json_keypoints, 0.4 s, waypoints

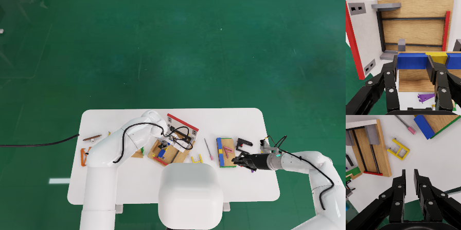R 448 -305 237, 26 44 -86, -52 -69 -51, 13. L 537 26 250, 23 -13 -97, -83 50 -26, 42. Camera 75 8 1393, 47 1 -88, 4 -100 1
{"right": {"points": [416.2, -358.1, 340.0, 456.1, -294.0, 245.3, 439.1, -316.6, 228.5]}, "left": {"points": [509.8, 41.4, 365.3, 511.3, 41.5, 241.3, 562.9, 10.3, 257.7]}}

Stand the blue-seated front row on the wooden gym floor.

{"right": {"points": [416.2, -358.2, 339.9, 456.1, -294.1, 245.2, 439.0, -316.9, 228.4]}, "left": {"points": [495.9, 36.9, 337.1, 514.8, 31.3, 218.3, 525.2, 14.6, 222.4]}}
